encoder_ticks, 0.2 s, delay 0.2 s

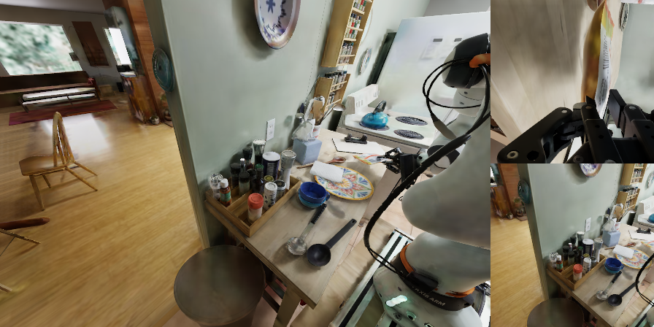R joints -57 28 -21 -127 108 118 -62, 294 -555 76, 86 -24 -44, 45 -5 89, 21. Camera 107 482 568, 67 -48 -57, -59 -81 0
1403,2361,1809,608,3273,3389,1348,21

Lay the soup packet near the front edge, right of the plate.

1384,2439,1813,653,3296,3345,1326,0
